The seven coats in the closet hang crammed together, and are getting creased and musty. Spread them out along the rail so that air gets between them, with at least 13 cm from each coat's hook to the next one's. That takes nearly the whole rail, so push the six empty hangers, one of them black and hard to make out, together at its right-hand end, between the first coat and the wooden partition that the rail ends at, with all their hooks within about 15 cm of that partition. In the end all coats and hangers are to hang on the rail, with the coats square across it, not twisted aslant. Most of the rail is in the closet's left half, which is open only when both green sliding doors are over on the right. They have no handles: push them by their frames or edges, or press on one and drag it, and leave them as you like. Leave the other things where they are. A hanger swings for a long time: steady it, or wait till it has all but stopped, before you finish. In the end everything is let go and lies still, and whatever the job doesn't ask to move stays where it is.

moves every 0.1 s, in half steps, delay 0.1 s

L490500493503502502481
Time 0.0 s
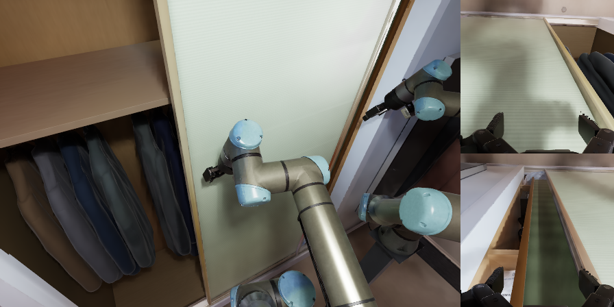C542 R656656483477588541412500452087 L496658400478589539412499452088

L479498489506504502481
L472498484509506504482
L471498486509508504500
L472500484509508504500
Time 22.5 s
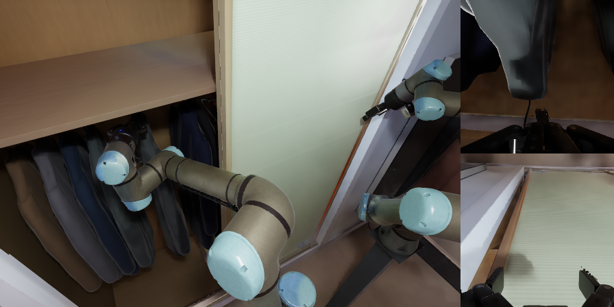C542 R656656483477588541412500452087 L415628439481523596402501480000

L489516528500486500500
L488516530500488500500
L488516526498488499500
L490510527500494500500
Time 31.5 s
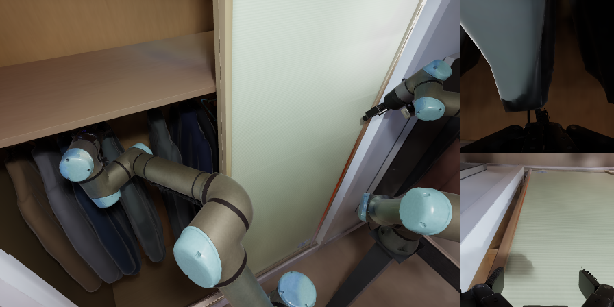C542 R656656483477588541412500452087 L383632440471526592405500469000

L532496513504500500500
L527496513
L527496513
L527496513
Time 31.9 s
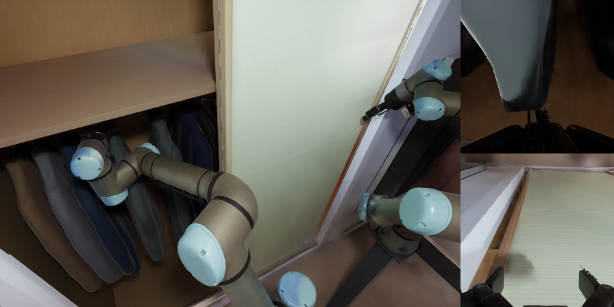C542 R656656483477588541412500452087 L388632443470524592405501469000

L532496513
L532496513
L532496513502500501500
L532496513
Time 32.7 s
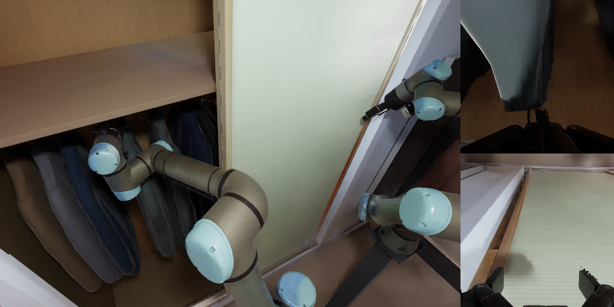C542 R656656483477588541412500452087 L396632447470524593405501469000

L501496498
L501496487
L502496475
L503498466
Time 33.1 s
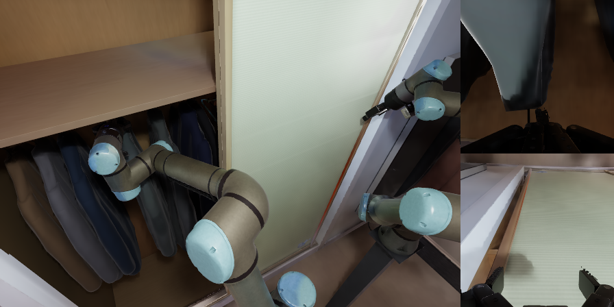C542 R656656483477588541412500452087 L396632446470524593405501469000

L503498466
L503498466
L502498471
L506492473
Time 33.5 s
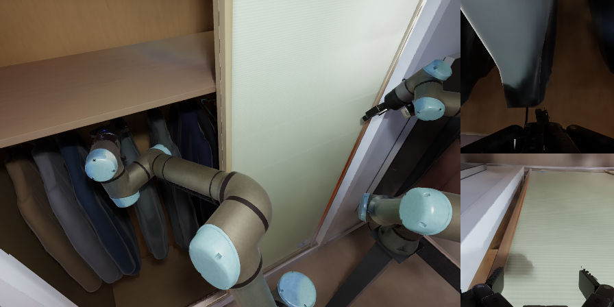C542 R656656483477588541412500452087 L397632441470524593405501469000

L507484474
L508478472
L507480474
L509480475
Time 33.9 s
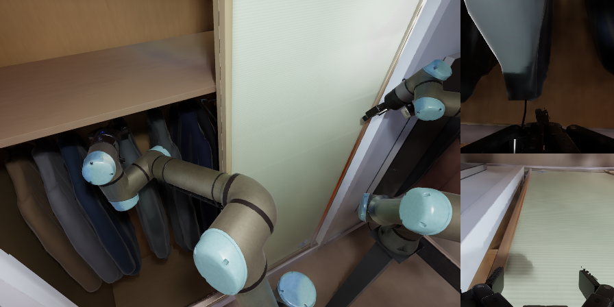C542 R656656483477588541412500452087 L398629436470523593405501469000

L508486481
L508484481
L507484478
L508480472
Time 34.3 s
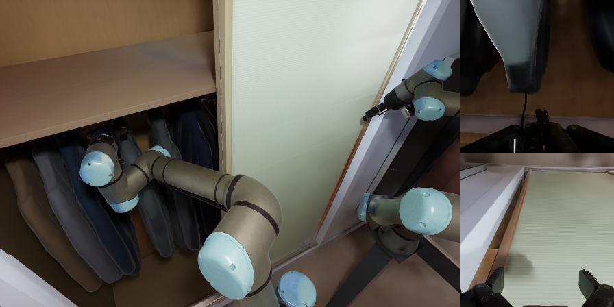C542 R656656483477588541412500452087 L399626433470523593405501469000

L508480472497500501500
L510480473
L508484481
L504492491
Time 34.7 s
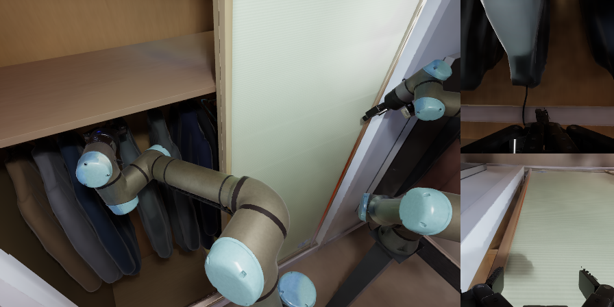C542 R656656483477588541412500452087 L401623428470524592405500469000

hold
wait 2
L481500492
L433502475498498499500
L368508450494496498500
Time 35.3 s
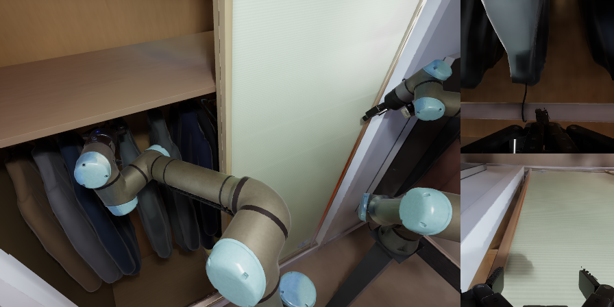C542 R656656483477588541412500452087 L399622426470524592405500469000

L325518425492492497500
L318526406494492498500
L344530406497492498500
L394524429
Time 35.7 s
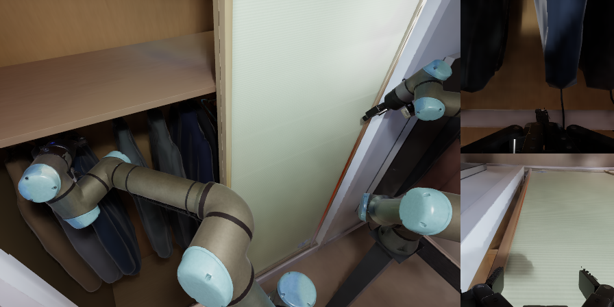C542 R656656483477588541412500452087 L369625413466528590406500465000

L451514466
L487506491
hold
hold
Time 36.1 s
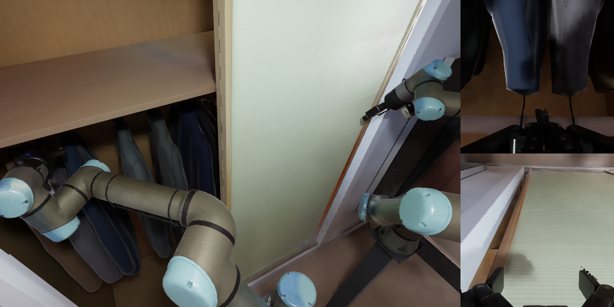C542 R656656483477588541412500452087 L360627406465529589407500464000

hold
L496506509
L493512522
L490514530498502499500
L490514530
L490512527
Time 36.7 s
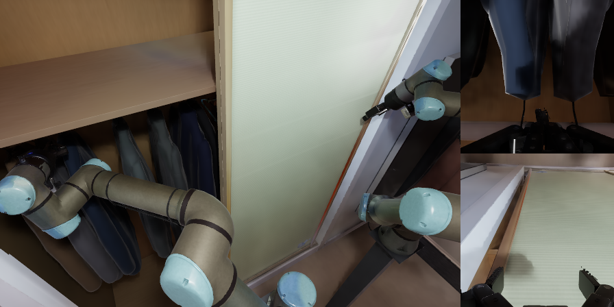C542 R656656483477588541412500452087 L358629410466529589407500464000

L490514527
L489512528
L492508519
L491504521
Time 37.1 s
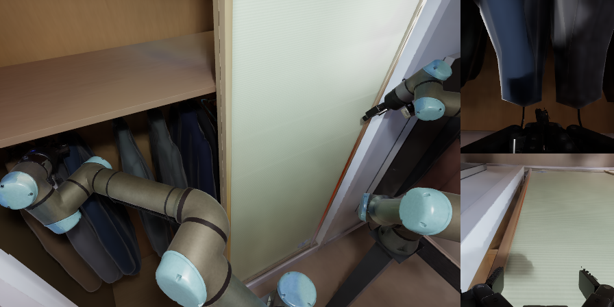C542 R656656483477588541412500452087 L357631415467530589406500465000

L492500523
L489500531
L489500531
L488500530
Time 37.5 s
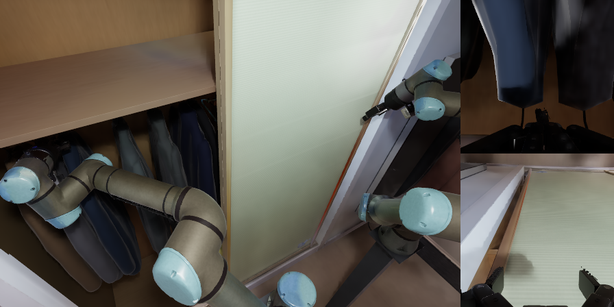C542 R656656483477588541412500452087 L355632419466530589406500465000

L488500530
L492500519
L507500514500502500500
L521500511
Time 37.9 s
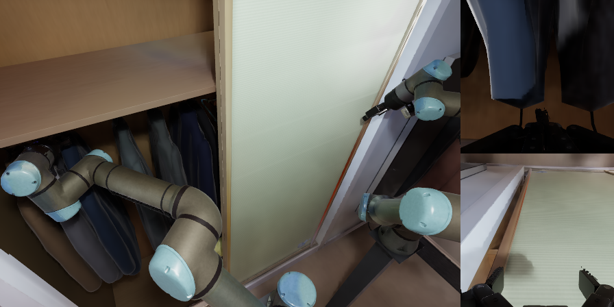C542 R656656483477588541412500452087 L353632424467530589406500465000

L530498517502504501500
L531492515
L532494516
L526494512
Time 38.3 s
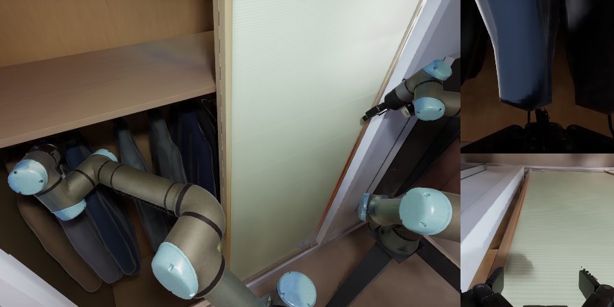C542 R656656483477588541412500452087 L358632426468529590406500466000

L524496511500502500500
L526494512502504501500
L532494516
L532494516
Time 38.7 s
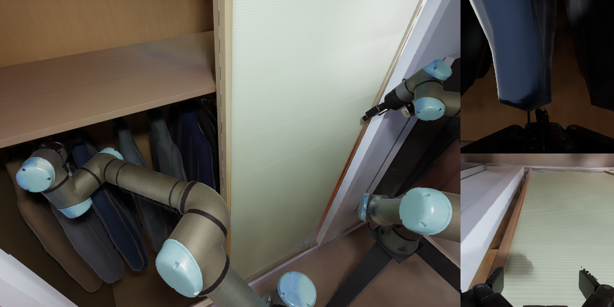C542 R656656483477588541412500452087 L362632429469529591405500468000

L531494515502502501500
L522494510
L514494504
L506496502
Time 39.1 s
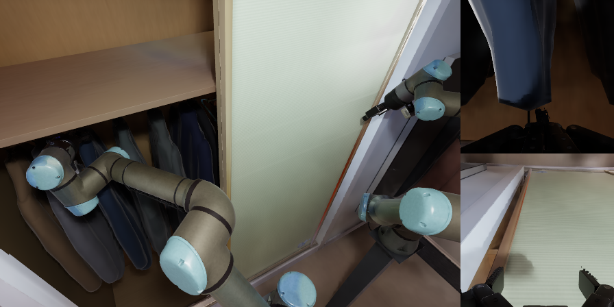C542 R656656483477588541412500452087 L367632431470528591405500469000

L503496499
L503496499
L503496488
L504496476
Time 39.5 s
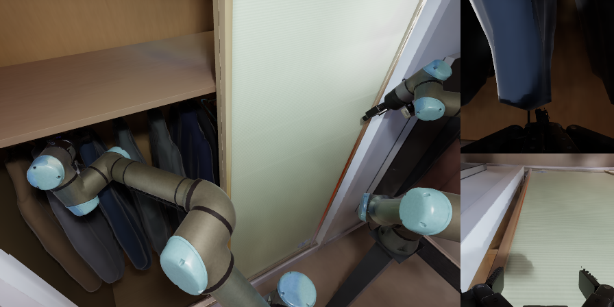C542 R656656483477588541412500452087 L367632431470528591405500469000

L503496466
L501496465
L501496465
L502496471
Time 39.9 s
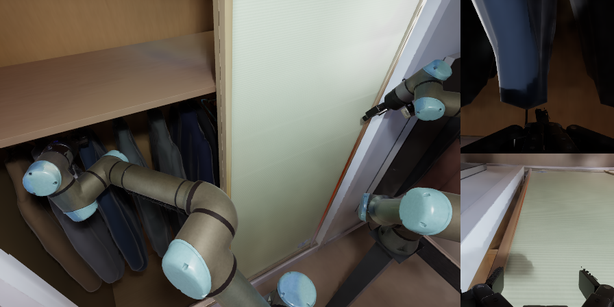C542 R656656483477588541412500452087 L367632426470528591405500469000

L505490474
L506482476
L507478474
L509478475
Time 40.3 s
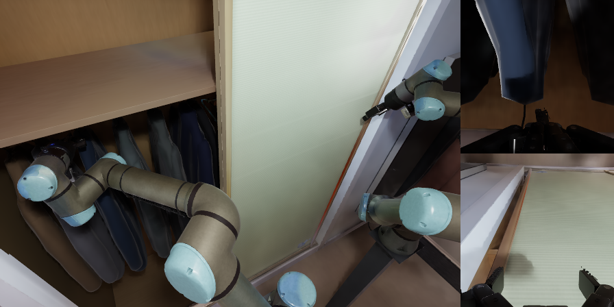C542 R656656483477588541412500452087 L368630421470528591405500469000

L509478475
L508484481
L506484480502502501500
L508482481
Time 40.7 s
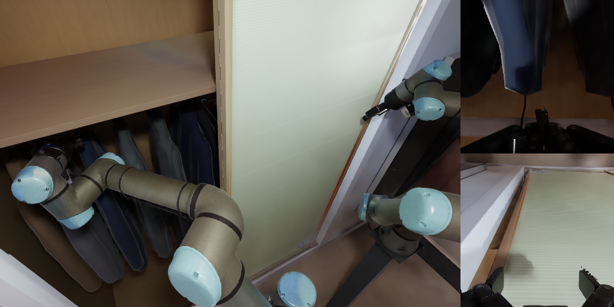C542 R656656483477588541412500452087 L369627417470528591405500469000

L507476474
L509476475
L508476472
L506484483
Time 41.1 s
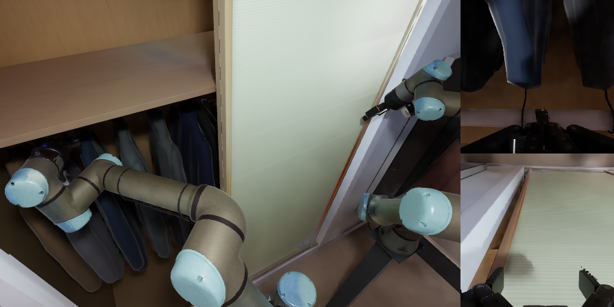C542 R656656483477588541412500452087 L371624413471527592405500470000

L504492491
hold
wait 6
L481502492500496500500
L435506475500488500500
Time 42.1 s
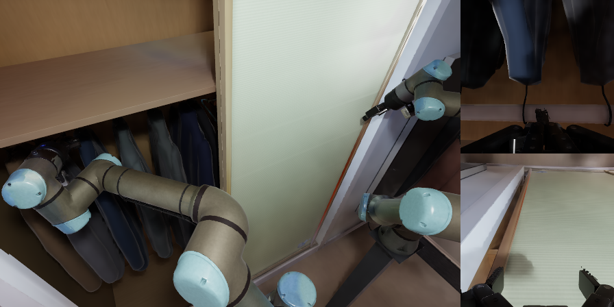C542 R656656483477588541412500452087 L371622411471527592405500470000

L381516449498480499500
L349528431497476498500
L360530426497476498500
L400526445497482498500
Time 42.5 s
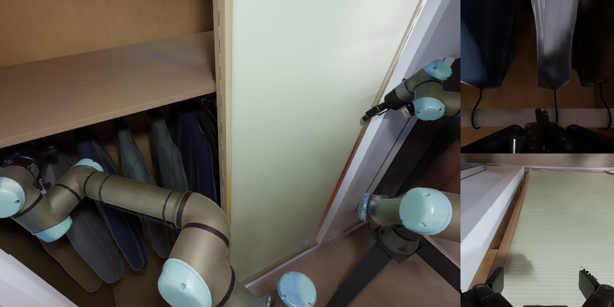C542 R656656483477588541412500452087 L351624402460528587409500459000

L454516472499492497500
L487508494
L499504502
L497504501
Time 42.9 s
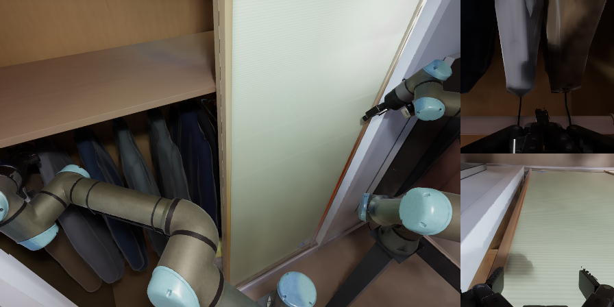C542 R656656483477588541412500452087 L342627397456529585411500454000

L497504501
L497504501
hold
hold
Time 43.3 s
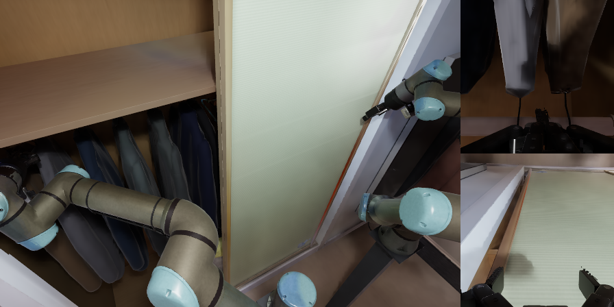C542 R656656483477588541412500452087 L342627397456529585411500454000

L491504506500496500500
L482510512499490502500
L475512520499488502500
L475514520498488499500
L476512518500490500500
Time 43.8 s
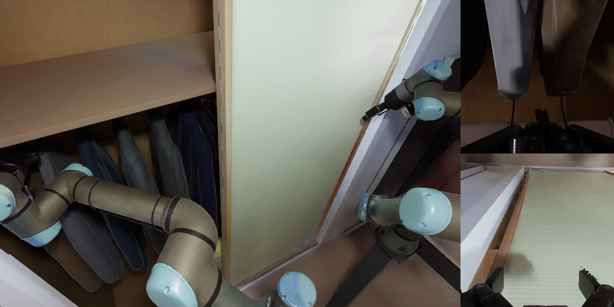C542 R656656483477588541412500452087 L339629399451529582414500449000

L476514518500490500500
L476514518500490500500
L476514518500490500500
L480506520500492500500
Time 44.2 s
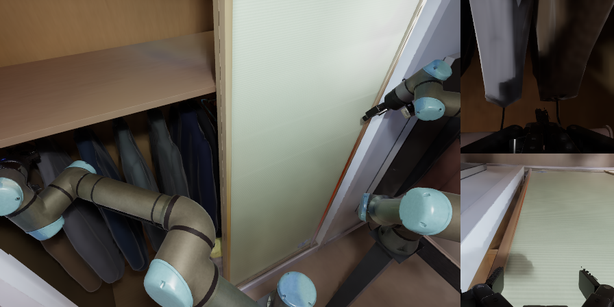C542 R656656483477588541412500452087 L334631402446530579418500443000

L479502525
L480500527
L480504527
L483502527
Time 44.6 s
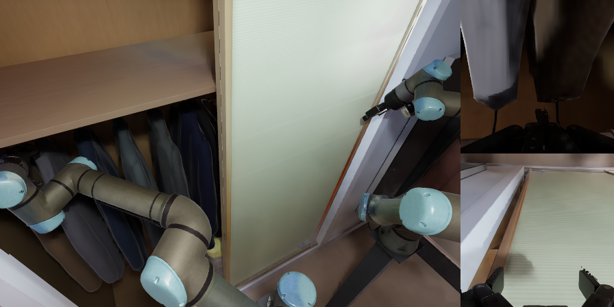C542 R656656483477588541412500452087 L330632406444529577419500441000

L482502529
L488500518
L483502504497494501500
L479502489496488502500
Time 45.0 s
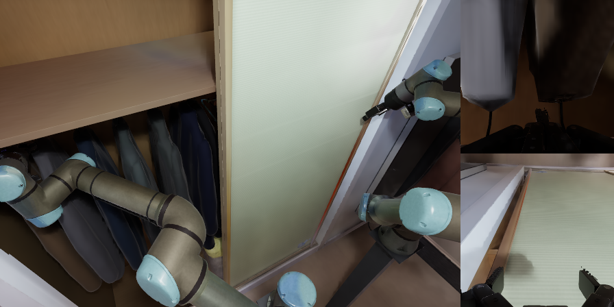C542 R656656483477588541412500452087 L327632410443530577419500441000

L470500483495484504500
L474500485497486505500
L474500485497486505500
L474502485497484505500
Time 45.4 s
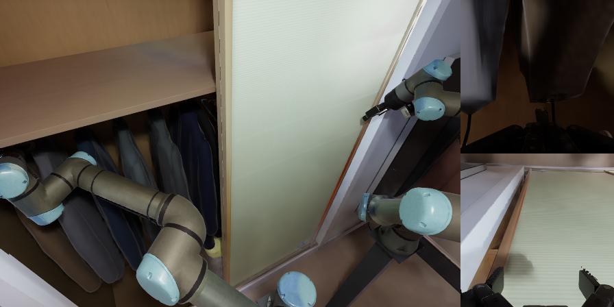C542 R656656483477588541412500452087 L323632408436530571425496434000

L470504483495484504500
L472502484496486502500
L472502484496486502500
L472502484495484504500
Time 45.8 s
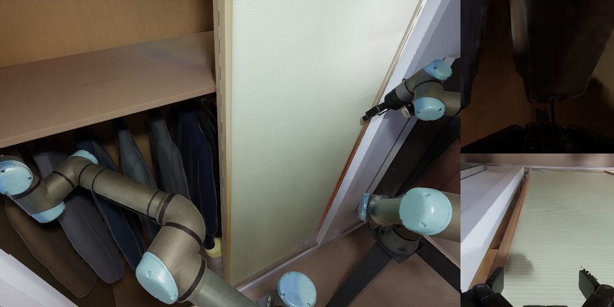C542 R656656483477588541412500452087 L318632405429530564432493427000

L470502483495482504500
L475500484495484504500
L485502490499492502500
L495502497
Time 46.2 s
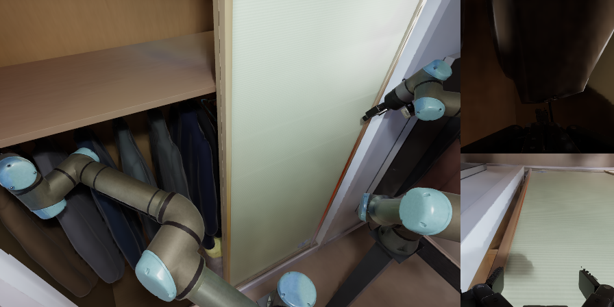C542 R656656483477588541412500452087 L313632402422530555440489421000

hold
hold
L510500495
L521500490
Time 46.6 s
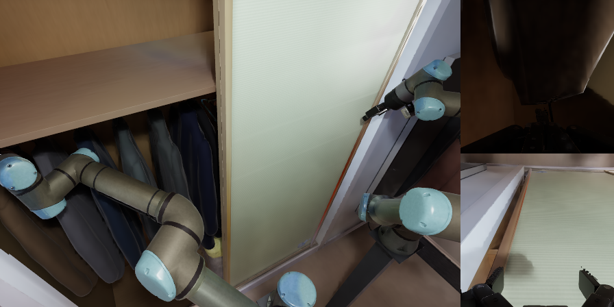C542 R656656483477588541412500452087 L313632402422530555440489421000

L530498486
L533494486
L533494486
L533494486
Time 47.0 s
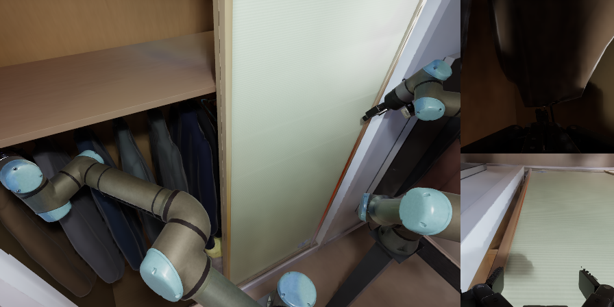C542 R656656483477588541412500452087 L317633400422530555440489421000

L526494489
L524486489
L520480487504498500500
L521474485506498499500
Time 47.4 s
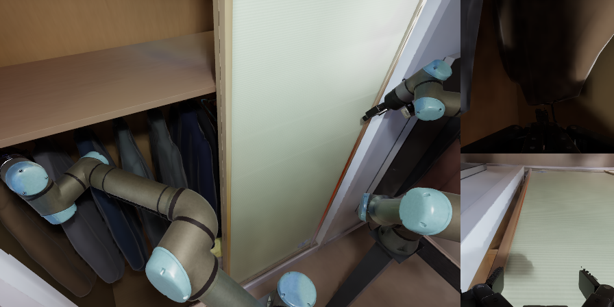C542 R656656483477588541412500452087 L322632397422530555440489421000

L523474484508498498500
L524474485507498497500
L519482489506498499500
L519480489506498499500
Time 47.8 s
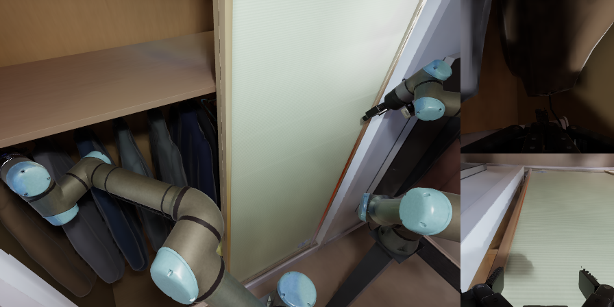C542 R656656483477588541412500452087 L326628395421528555441494419000

L520478487
L524474485507498497500
L523474484506500499500
L523476484508498498500
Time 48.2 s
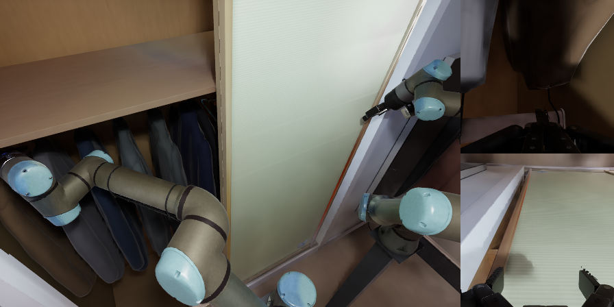C542 R656656483477588541412500452087 L329625392421528555442497419000

L518480488
L510488495
L506494499
L503496499
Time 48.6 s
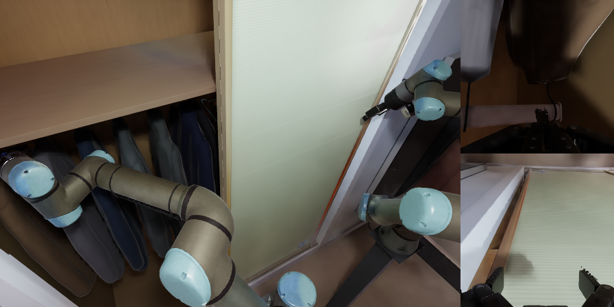C542 R656656483477588541412500452087 L331622391421526555443499418000

L503496499
L502496501
hold
hold
R502500501501498498487 L512498496500502500500
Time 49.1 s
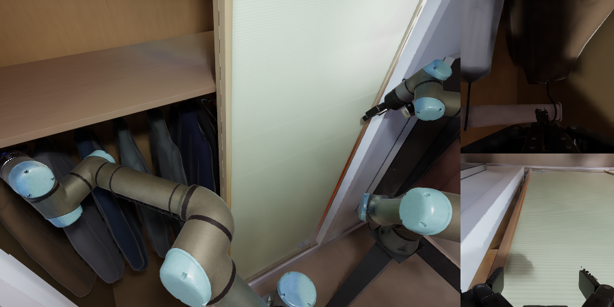C542 R656656483477588541412500452087 L332622391421526555443499418000

R504498500504494498487 L524500492498504499500
R506498502505492496488 L533500490
R506498502505492496500 L531502489499504497500
R506498502503492495500 L531502489499504497500
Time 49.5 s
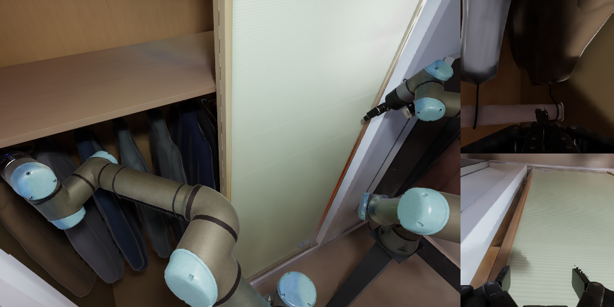C542 R656656483477588542414502449074 L336622389422527556441499419000

R508496503505492496500 L532502487499506497500
R508496503504492498500 L532502487
R506498502504492498500 L529502488498504499500
R506498502502492497488 L531500489497504498500
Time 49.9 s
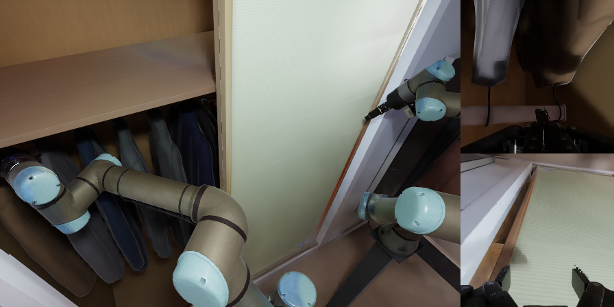C542 R658655483477587543417506444074 L342623387424529559439500421000

R506496502505492496488 L531502489497506498500
R506496502505492496488 L531502489
R506498502505492496500 L531504489498504499500
R505498503505492496500 L531500489498504499500
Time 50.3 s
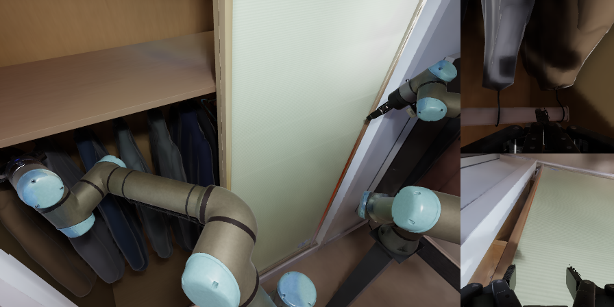C542 R659655484477586545420509441062 L347623385426530560437499423000

R505498503505494496500 L532502487498504499500
R506498502505494496500 L532502487499504497500
R506498502504492498500 L531504489498504496500
R506498502504492498488 L531502489497506498500
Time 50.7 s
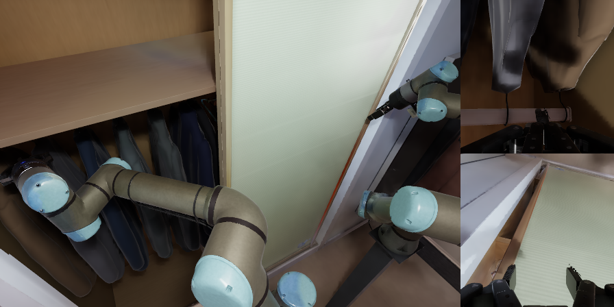C542 R660654484477586546423513438062 L353623383428532562435499424000

R506498502504492498488 L531504489
R506496502503492495488 L531504489498504499500
R508498503505492496500 L531502489499504497500
R506498502505492496500 L531502489
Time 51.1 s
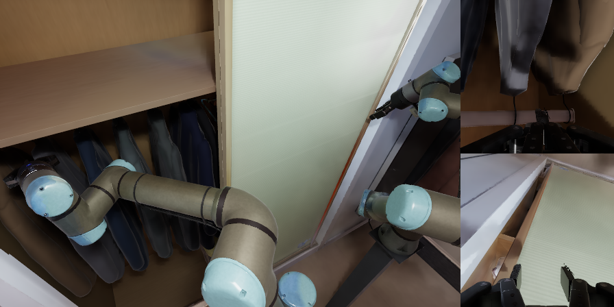C542 R661654484476585547427516434050 L359624382430533563433499426000

R506498502505492496500 L533504490497504498500
R506496502503492495500 L533504490497504498500
R506498502502492497500 L532502492497506498500
R506496502504492498488 L530504491
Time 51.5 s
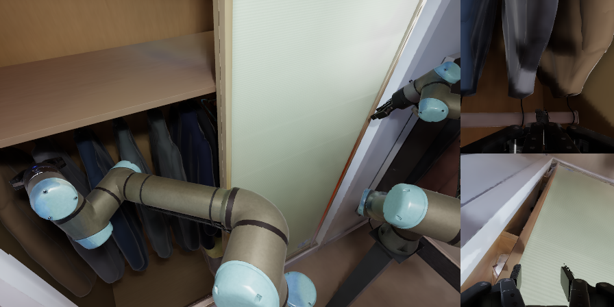C542 R662654485476584548431520431050 L364624380432535565431499428000

R505498503504492498488 L532504492498504496500
R505496503505492496488 L532504492
R506498502505494496500 L532504492497504498500
R506498502505494496500 L532506492497504498500
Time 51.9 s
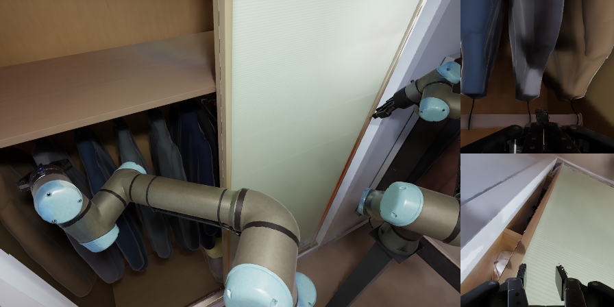C542 R663653485475584549435523428037 L370625378434537566429499429000

R506498502505492496500 L533504493497506498500
R506498502505492496500 L532504492
R506498502504492498500 L532504492497504498500
R506498502504492498488 L532506492
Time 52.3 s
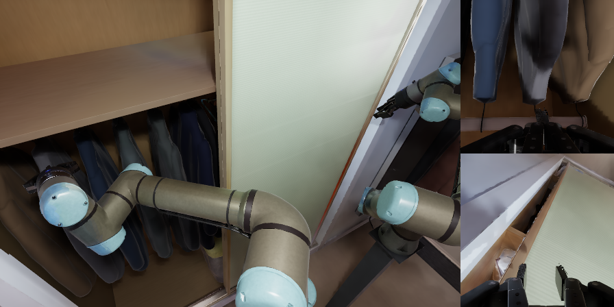C542 R664653486475583550439527426037 L376625377437539567427499432000

R506498502502492497488 L533506493498504496500
R508496503503492495488 L532506495498504496500
R506496502505492496500 L532504495498504496500
R508498503505492496500 L532506495497504498500
